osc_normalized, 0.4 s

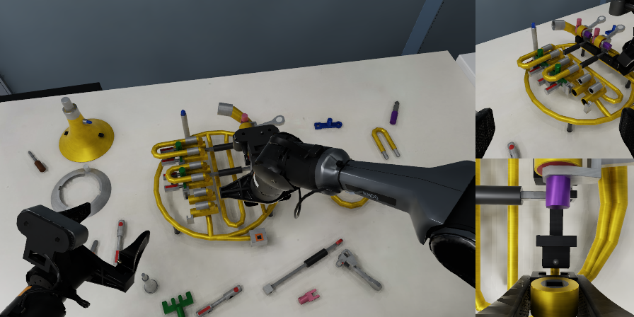R 335 -68 81, 27 1 -96, 2 -100 -1, 32. L 260 180 199, 74 -52 -42, -58 -82 0, 100. Camera -5 37 736, 54 -9 -83, -17 -99 0

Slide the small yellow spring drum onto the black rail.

[0.032, -0.001, -0.002, 0.000, 0.000, 0.000, 1.00, 0.003, 0.000, 0.003, 0.005, -0.001, 0.006, -1.00]
